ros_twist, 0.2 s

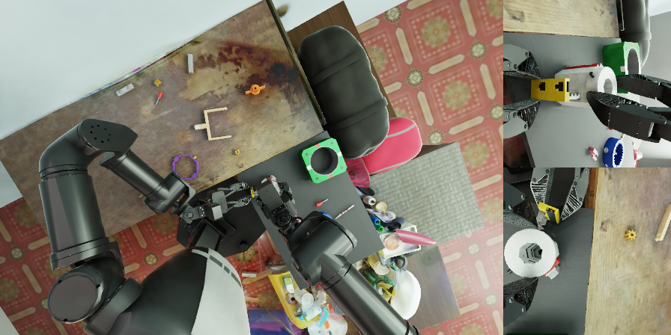R 342 16 81, 9 25 -96, 96 -29 1, 63. L 278 59 17, 69 -52 -50, -60 -80 0, 28. Camera 416 173 819, -8 -7 -99, 66 -75 0

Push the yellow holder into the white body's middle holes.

right_twist: {linear: {x: 0.000, y: 0.000, z: 0.000}, angular: {x: 0.00, y: 0.00, z: 0.00}}
right_gripper: {position: 0.022}
left_twist: {linear: {x: 0.004, y: -0.002, z: 0.002}, angular: {x: 0.00, y: 0.00, z: 0.00}}
left_gripper: {position: 0.000}
